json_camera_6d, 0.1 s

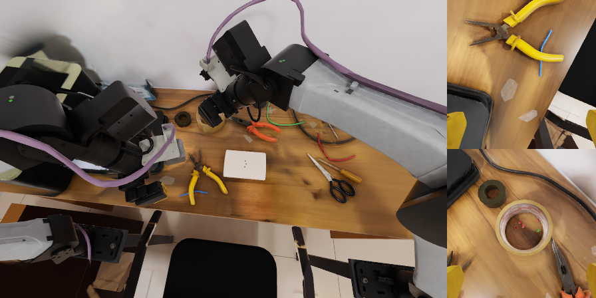R -7 -124 496, -40 -5 92, 71 -65 27, 93. L -151 50 428, 28 35 89, 32 84 -43, 94. Camera 552, -5 -43 -90
{"right": {"position": [-0.007, -0.124, 0.496], "rotation": [-0.578, -0.760, -0.296, 0.712, -0.648, 0.273], "gripper": 0.093}, "left": {"position": [-0.151, 0.050, 0.428], "rotation": [0.904, -0.408, -0.129, 0.320, 0.844, -0.430], "gripper": 0.094}}

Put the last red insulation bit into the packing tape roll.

{"done": true}
